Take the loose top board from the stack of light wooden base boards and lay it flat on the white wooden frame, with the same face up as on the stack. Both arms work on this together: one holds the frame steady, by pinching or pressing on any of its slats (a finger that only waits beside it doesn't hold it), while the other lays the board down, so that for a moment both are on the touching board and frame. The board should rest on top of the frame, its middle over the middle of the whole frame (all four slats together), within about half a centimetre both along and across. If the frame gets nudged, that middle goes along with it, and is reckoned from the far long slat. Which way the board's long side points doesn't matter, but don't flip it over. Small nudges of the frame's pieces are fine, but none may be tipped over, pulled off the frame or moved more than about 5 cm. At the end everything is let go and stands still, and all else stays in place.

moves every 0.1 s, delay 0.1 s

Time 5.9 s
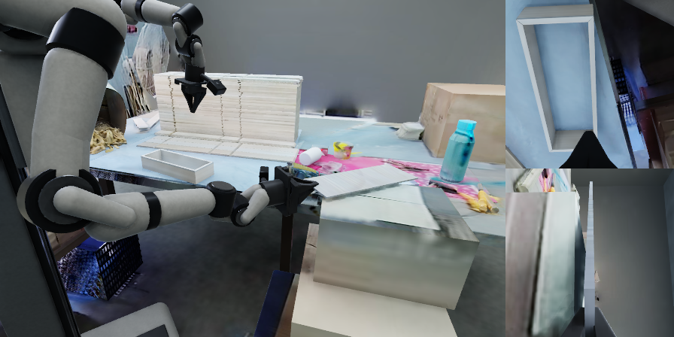C523 R540573408591500541501400499004e437548335 L453547475485598509446499416000e395467490

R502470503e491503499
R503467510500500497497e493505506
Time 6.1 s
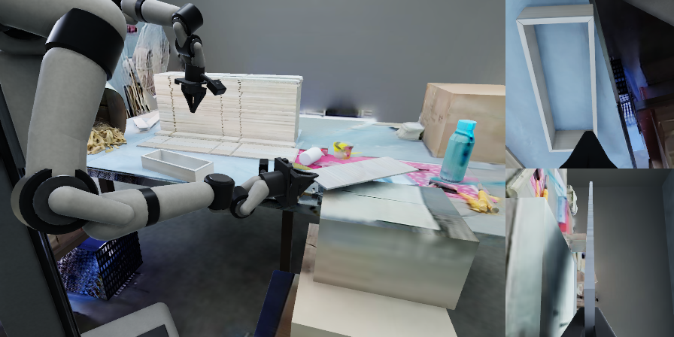C523 R541567408591500541500400500004e436548334 L453547475485598509446499416000e395467490

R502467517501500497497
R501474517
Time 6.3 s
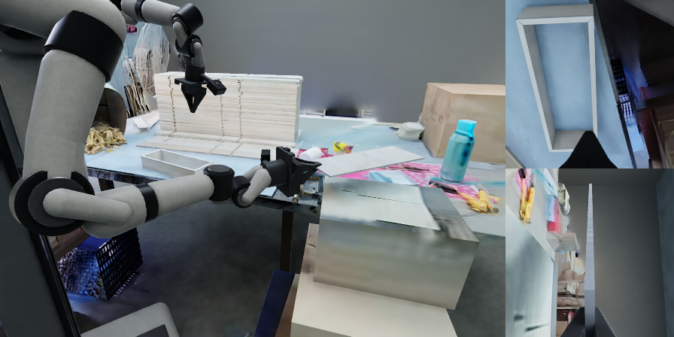C523 R541562411591499541498400501004e435548335 L453547475485598509446499416000e395467490

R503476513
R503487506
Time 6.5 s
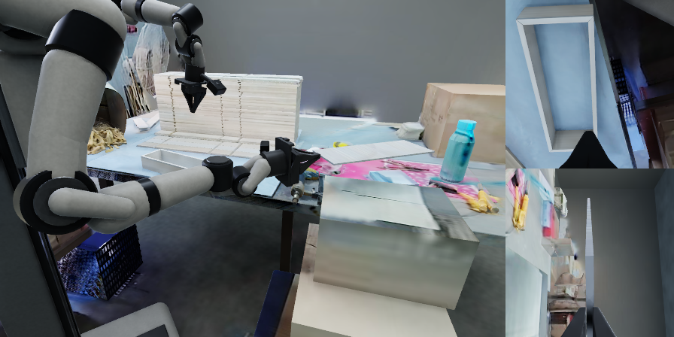C523 R542557413591497541497400500000e436548336 L453547475485598509446499416000e395467490

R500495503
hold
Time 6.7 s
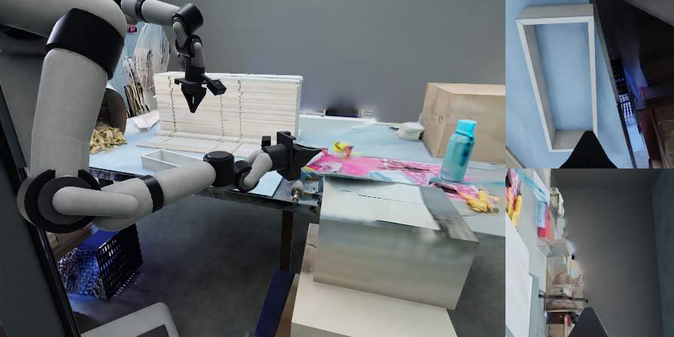C523 R542556414591497541497400500000e437548336 L453547475485598509446499416000e395467490

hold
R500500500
